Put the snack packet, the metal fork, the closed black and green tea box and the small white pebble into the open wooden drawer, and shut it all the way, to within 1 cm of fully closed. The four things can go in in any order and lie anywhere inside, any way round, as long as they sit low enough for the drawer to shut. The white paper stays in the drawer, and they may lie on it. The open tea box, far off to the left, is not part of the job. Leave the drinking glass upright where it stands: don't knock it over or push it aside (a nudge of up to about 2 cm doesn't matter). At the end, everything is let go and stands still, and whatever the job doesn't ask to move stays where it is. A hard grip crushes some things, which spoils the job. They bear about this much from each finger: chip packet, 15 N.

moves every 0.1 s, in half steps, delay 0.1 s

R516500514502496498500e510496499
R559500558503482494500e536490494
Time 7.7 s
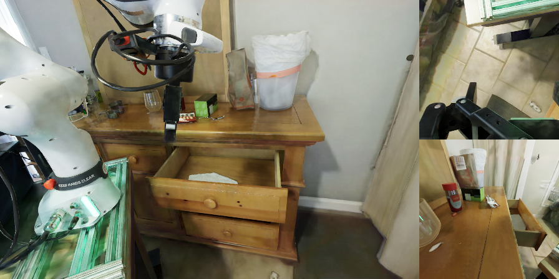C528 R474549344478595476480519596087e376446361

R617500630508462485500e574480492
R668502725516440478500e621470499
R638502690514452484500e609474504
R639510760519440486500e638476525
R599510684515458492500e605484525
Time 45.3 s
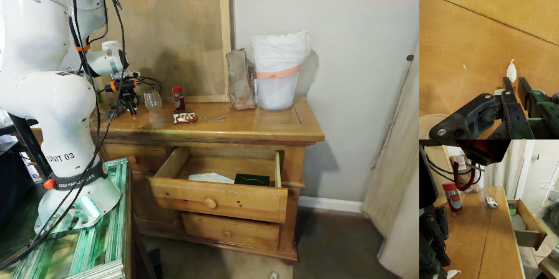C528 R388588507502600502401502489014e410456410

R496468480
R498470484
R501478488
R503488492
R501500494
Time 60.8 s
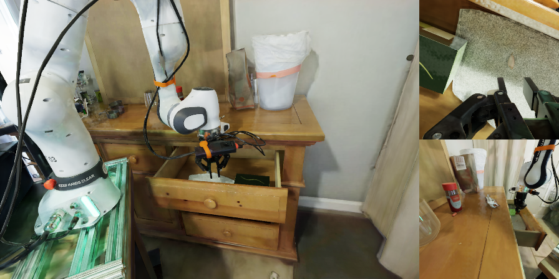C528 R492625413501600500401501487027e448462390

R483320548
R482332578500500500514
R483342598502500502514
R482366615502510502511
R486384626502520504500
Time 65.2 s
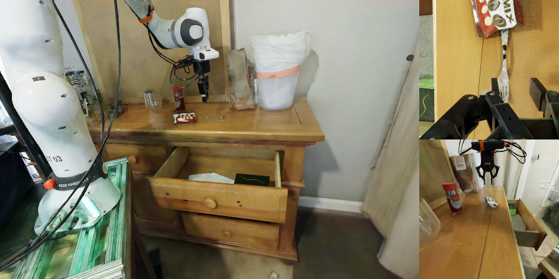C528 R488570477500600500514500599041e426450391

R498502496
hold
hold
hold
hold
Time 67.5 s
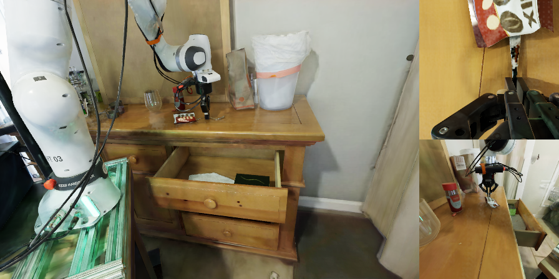C528 R488591476500600500513500599008e434456398

R524500497500500500492
R549496493500500500492
R571492488
R573464486
R567438487
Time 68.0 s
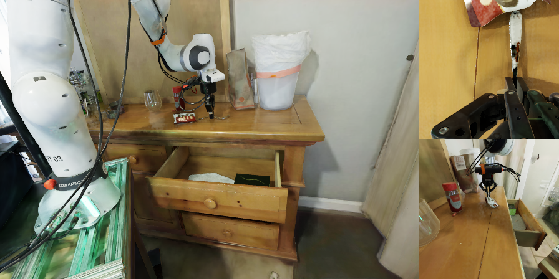C528 R495591476502600500515499599008e435457399

R543430487496496504493
R523430489497496506493
R503448490499496506493
R493462487499494506493
R486474483499494506493
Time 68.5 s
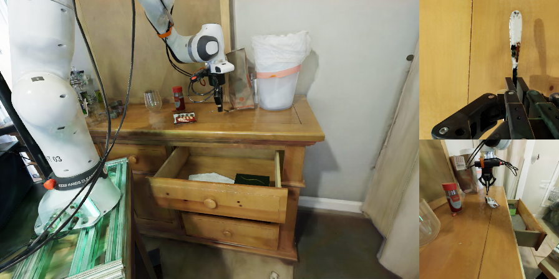C528 R504583477503600500515499599008e437457398

R486480483499496506493
R486480483499496506493
R486480483499496506493
R486480485499496506493
R487484491
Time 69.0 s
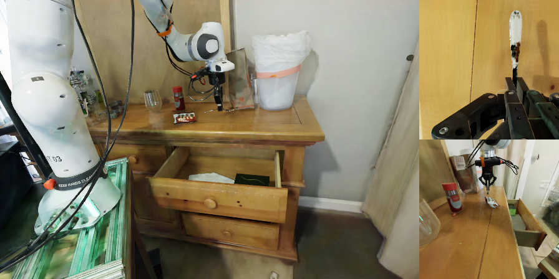C528 R504582475502600499514501599008e436457397

R489490495
R490498499
R494504499
R496506498
R498506500
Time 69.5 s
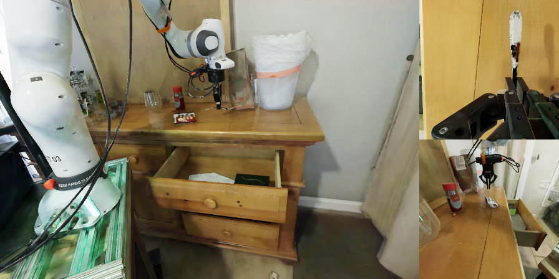C528 R502580474500600499513501599008e435456396

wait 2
R502500504
R504500504
R504500504
R504500504
R502500504
R502500504
R502500504
R499488494
R496476482502504500493
R483470435502508500493
R468466391500510500493
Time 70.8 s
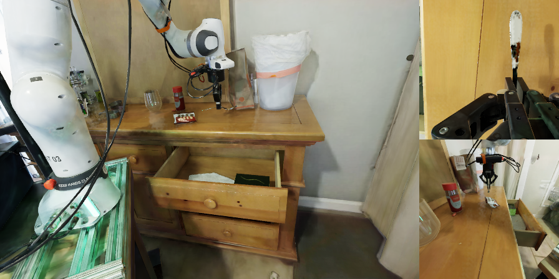C528 R502579474500600500514500599008e434455395

R455476346500510500493
R444484323500510498493
R439510316500512498493
R437534316500512498493
R439568332502508498493
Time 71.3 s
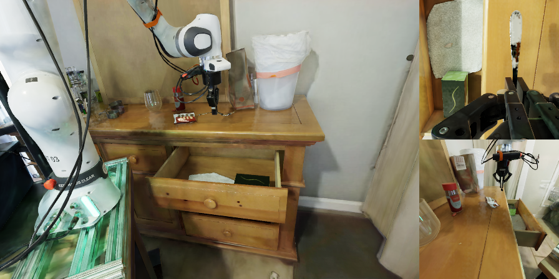C528 R496578448499600499522501598008e425447383

R445592347
R451616369
R459632384
R470646411
R480658432
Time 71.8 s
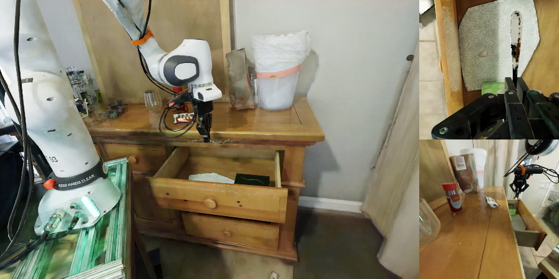C528 R487596421500600500526500597008e423446378

R495666468
R506672495
R514676515
R521680528
R524674532
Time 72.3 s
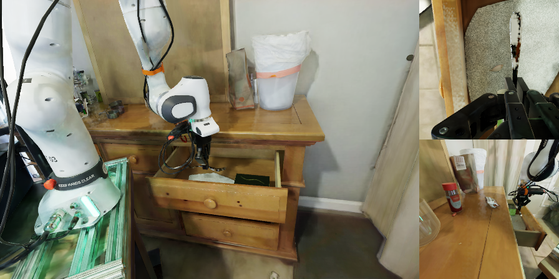C528 R484622416500600501526499597008e443458389

R524668534
R521640526
R518614518
R515584510
R515562506
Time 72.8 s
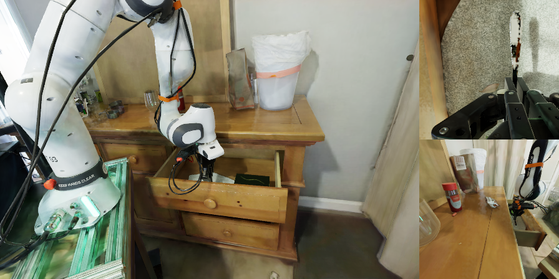C528 R485646420499600501525499597008e459477400

R513540505498500496523
R511526505498500496523
R508518503496500498521
R506514501496498498512
R506514501
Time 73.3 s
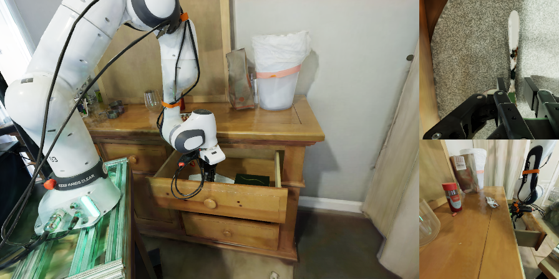C528 R486650421499600501525499597029e462482402

R504514500
R504514498
R502512498
R502508498
hold
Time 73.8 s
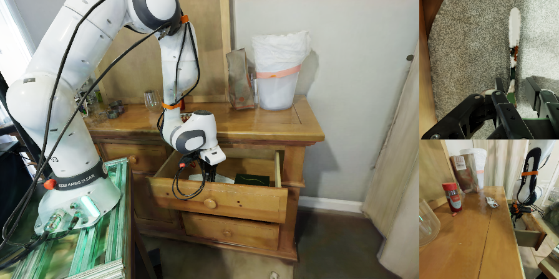C528 R487652421500600500523500597031e462484404

hold
hold
R498496500
R498496500
R498496500
R498496500
R498496500
R498496500
R498496500
R498496500
R498496500
R498496500
R498496500
R498496500
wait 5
R496482498
R496462498
R495416490
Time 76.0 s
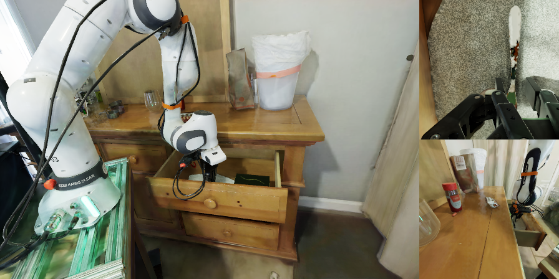C528 R487652420500600499524501597031e461482404

R494374483
R491338473
R488316463
R487304457
R487302455
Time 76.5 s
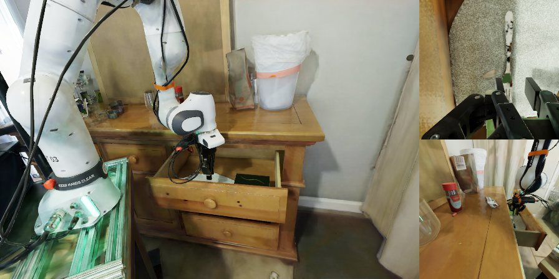C528 R487630419499600499525501597031e449465396

R483302476
R482304498
R469324546502484496540
R457344587502472496540
R446374627502466496540
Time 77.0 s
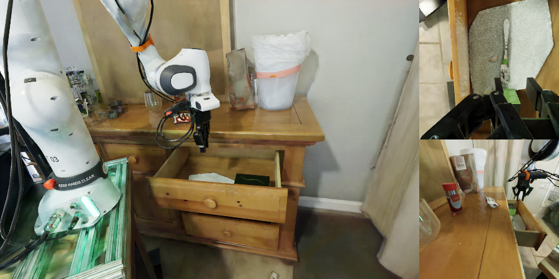C528 R484597419498600499523501597038e422446378

R440400647502466496540
R446422663502470498537
R448436671500474500528
R451448676500474502520
R454454682502474502511
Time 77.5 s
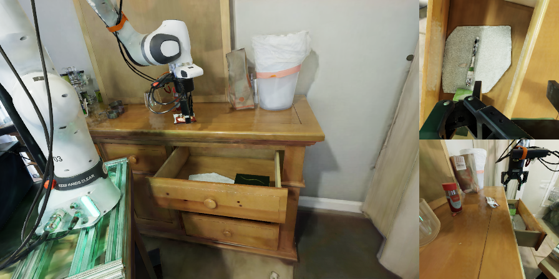C528 R472579442501600499503501600077e408442372

R461466671502476504500
R465478659500478504500
R479490623501484506500
R490500596500490504500
R501508564500494504500
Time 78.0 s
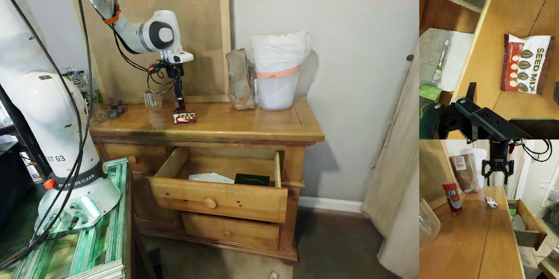C528 R461569469502600500487501599087e410443379

R507510546
R508510533
R507508529
R507508527
R507508527
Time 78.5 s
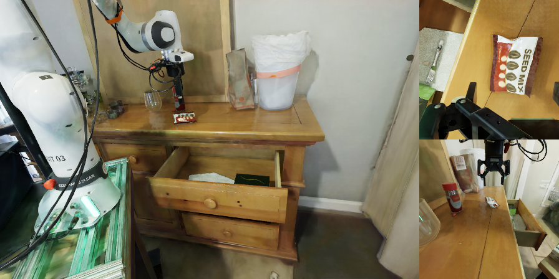C528 R461569473501600500485501599087e412444382

R507508523
R504508518
R503506510
R502502504
hold
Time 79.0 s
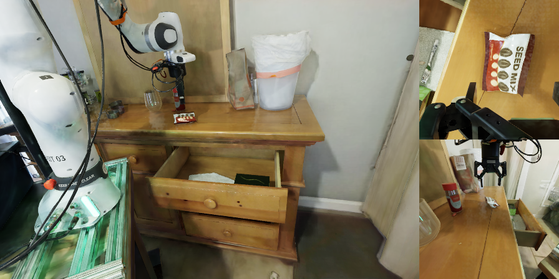C528 R462571476500600500485500599087e414445385

R500496496
R500496496
R500496496
R499496494
R499496494
R499496494
R499496494
R499496494
R499498494
R499500494
R499502494
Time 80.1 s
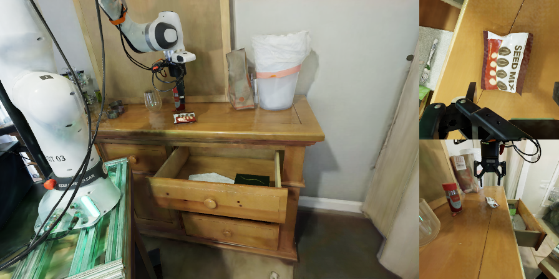C528 R462570477500600500485500599087e414445385

R500502496
hold
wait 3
R500514500500502500500
R498528498500506500500
R498558498500510500500
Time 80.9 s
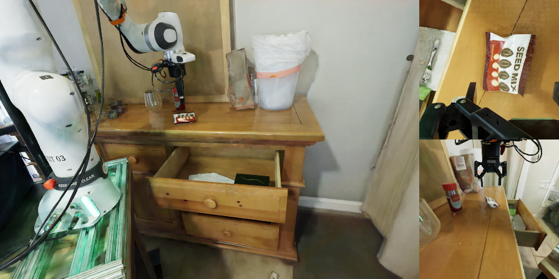C528 R461571475500600499485501599087e414445385

R498586502502516500500
R501600508502514500500
R503604512502510500500
R506596515502508500500
R508586519504506500500
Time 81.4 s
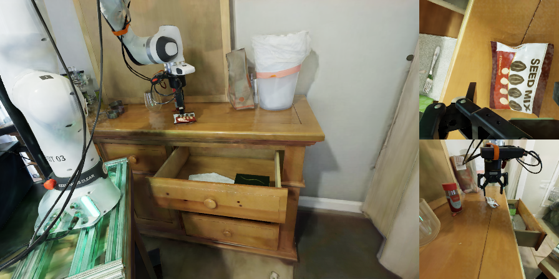C528 R460583473500600498489502599087e418447389

R508568519504506500500
R506554517504506498500
R506538517504506498500
R506524517504504498500
R504516518504504500480
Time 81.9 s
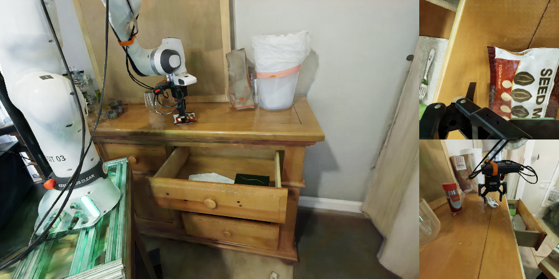C528 R460592473500600498489502599087e422450394

R506514515504504500480
R506514515504504500482
R506514515504504500492
R504514514
R503512512
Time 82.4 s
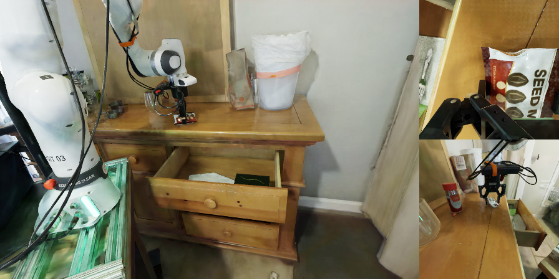C528 R461593474500600499490501599067e423450395

R501508510
R501502508
R501500506
R502498504
hold
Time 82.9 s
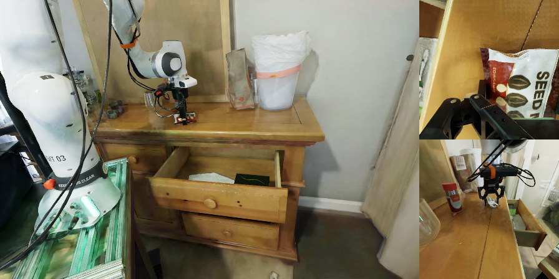C528 R461594475500600500491500600067e424451396

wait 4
R500486498
R500474498
R498450496
R497428494
R493424491
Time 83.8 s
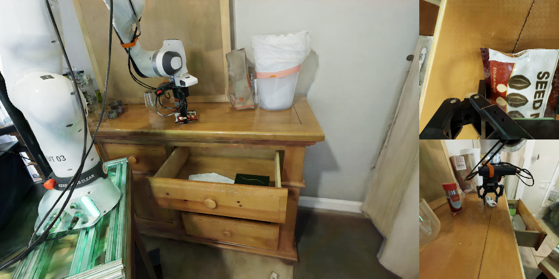C528 R462592477500600501491500600067e423451396

R491430487
R484450486
R482470486
R482482486
R482490486
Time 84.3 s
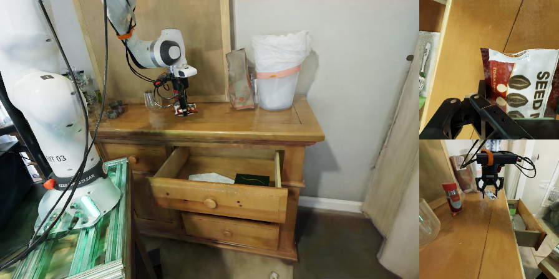C528 R463584477502600501492499600067e420448392

R482490486
R482490486
R487488487
R491490489
R495492490
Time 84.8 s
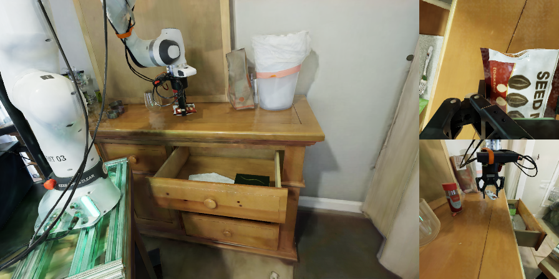C528 R461584476500600500492500600067e420448391

R499498492
R502500496
R504502498
R504502500
R504502502
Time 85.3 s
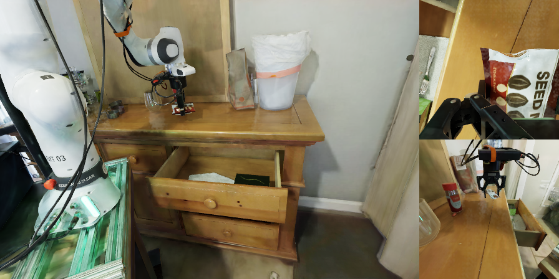C528 R461582475500600499491500600067e418447390

R502502504
R500502504
R500502504
R500502504
R502502504
R502502504
R511504487500504500500
R517504472500506500500
R538508427500512500500
R554510389500516498500
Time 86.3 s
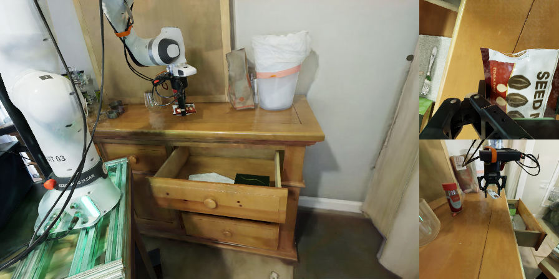C528 R462583473499600499493501600067e419447389

R571508355502520498500
R577506339504522496500
R576506333506522495500
R574508331506520495500
R570518335506520495500
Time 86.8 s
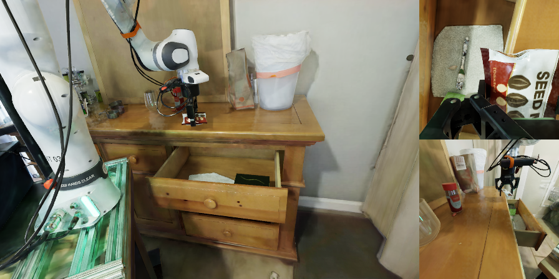C528 R476586447498600498506503600067e418445381

R569526339504522496500
R564552352504524496500
R563576362504526496500
R546616406502518496500
R531652448502510498500
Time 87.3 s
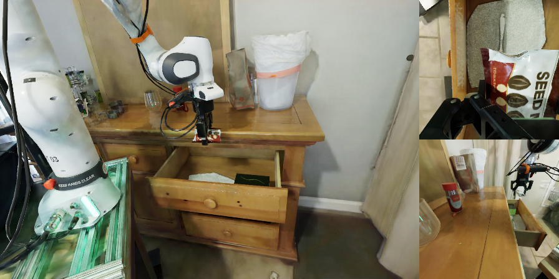C528 R489594417499600499522501598067e422445376

R519674494
R516684520
R520684536
R527682545
R529672545
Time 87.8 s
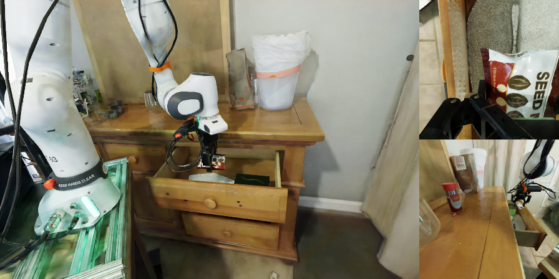C528 R490620414499600500525500597067e443457389

R531666543
R526638533
R523612524
R520580516
R517556512
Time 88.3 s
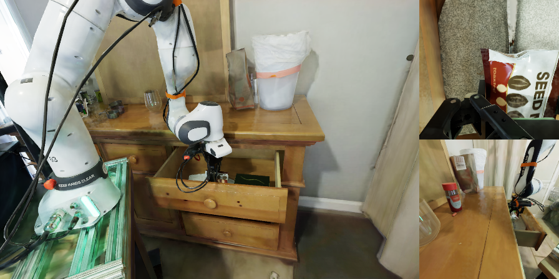C528 R492643419498600500525501597067e459476400

R515534510500500496515
R513520509500498496515
R511512509500498496512
R509510507
R507510505
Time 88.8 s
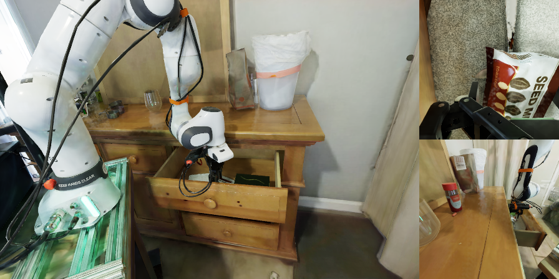C528 R493649420498600500525501597083e462482402

R507510505
R506510503
R504508502
R504506498
R506504495
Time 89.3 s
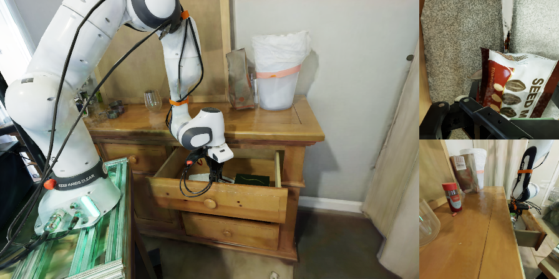C528 R493650421499600500524500597083e462483402

R506500495
R504498496
hold
hold
hold
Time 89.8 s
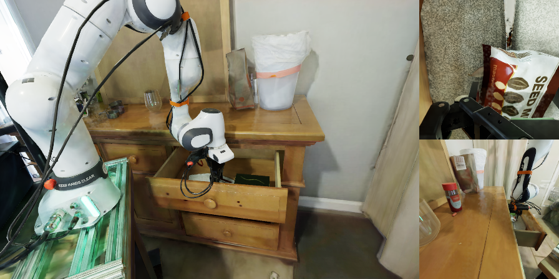C528 R494651420500600499524501597083e462483403

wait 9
R498480500
R498464500
R496416496
R493372493
R486332481
R481306470
R480304448498496502460
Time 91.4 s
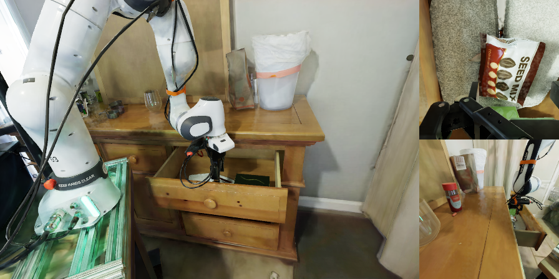C528 R496640421502600500524500597083e457474400

R482312430500490502460
R490358409503462494460
R499400398504434485460
R509446378508416481460
R522474371512408477460
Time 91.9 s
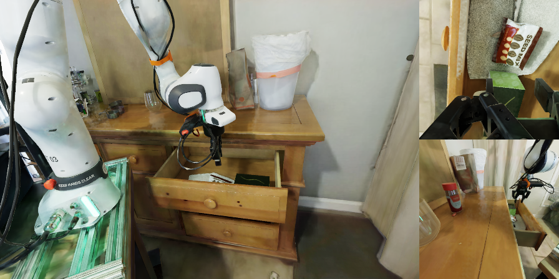C528 R498609410506600503506497600047e437452383

R534490368517402476460
R545494362521394474467e529510324
R551500362527384473476e530526281
R561508358533372472485e526546244
R566548364535382474495e554578239
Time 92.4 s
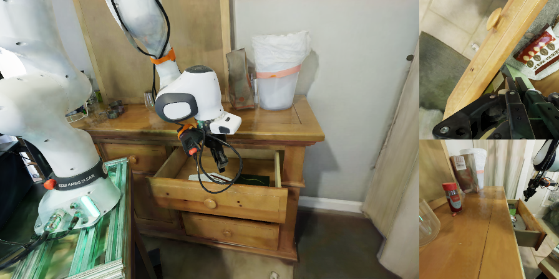C528 R499608392509599512466492593003e438451367

R570584370535390474500e576610236
R572616406534412476500e601638266
R571644446532438480500e622660308
R563632509530466485500
R553606561525484487500
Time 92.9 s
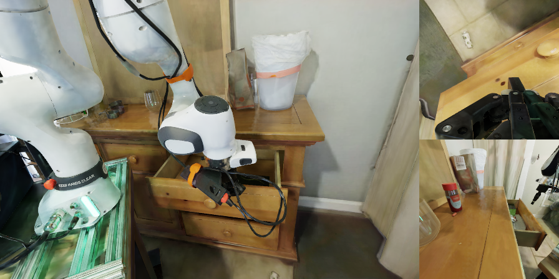C528 R504622373507596527427486567000e448462341

R547562577519492490500
R543532566513494491500
R542512550509496491500
R539502542509498491500
R540502556511498491500
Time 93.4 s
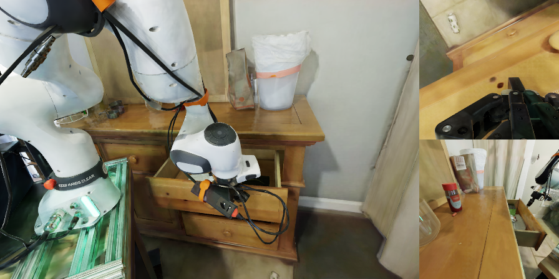C528 R507633383508593537424482562000e460477332

R545504578517500490500
R552506603521500490500
R556508623525500489500
R559510630529500489500
R559512634529502489500
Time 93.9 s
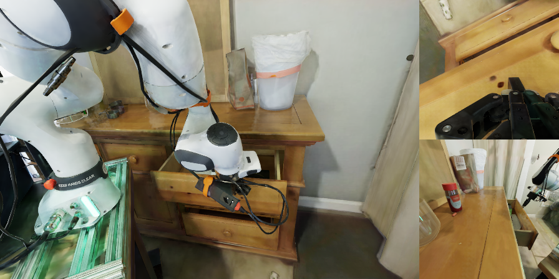C528 R510633395509590543422479559000e463482331

R559512634529502489500
R559512632529502489500
R559512632529502489500
R559510632529502489500
R559510630529502489500
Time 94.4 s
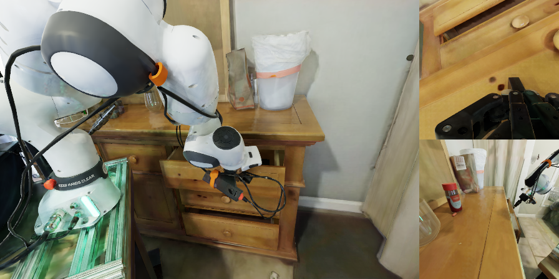C528 R515635415512582555422474556000e469496329

R558508626529502487500
R554506605525502487500
R550504585521502490500
R543502564515502490500
R541498548511502491500
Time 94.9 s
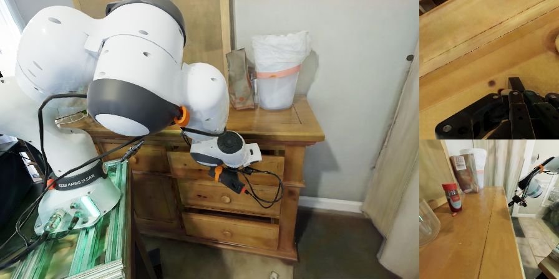C528 R519637433514575565421469553000e474509330

R541494540509502491500
R538490538507502491500
R538490538507502491500
R538490538507502491500
R538490538507502491500
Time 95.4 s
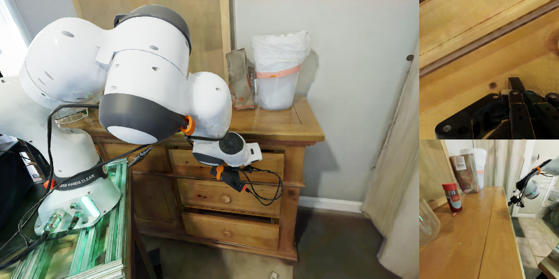C528 R520638437514573566421468552000e476513332

R538490538505502491500
R538490536505502493500
R538490536505504493500
R536490530505504493500
R535490522506506495500
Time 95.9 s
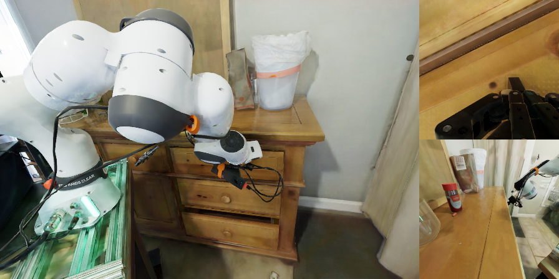C528 R521638441514573567420469551000e477514334

R532490519506506495500
R532490515506506495500
R532488515506506495500
R532488515506506495500
R528490513506504495500
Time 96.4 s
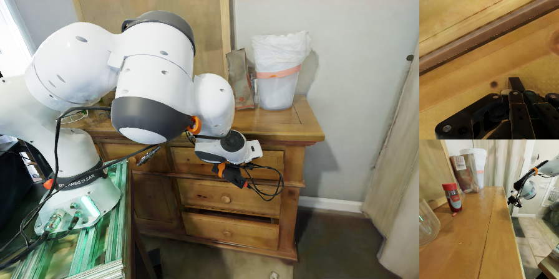C528 R522638442515573567420469551000e477515335

R521492510504504498500
R513494507
R509492509
R507494509
R507494509
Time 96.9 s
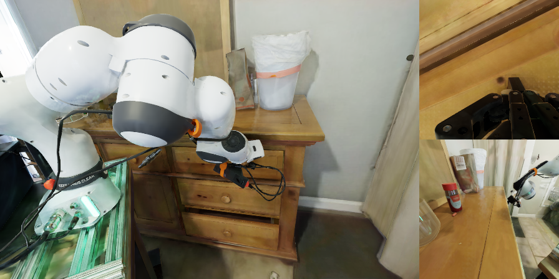C528 R525637443517572568421469553000e477516335

R507494509
R507494509
R505494510
R505494510
R505494510
R505494510
R505494510
R502492496
R498490482500500500500
R488478443494500501540
R475470404488498503540
R459446370475498507540
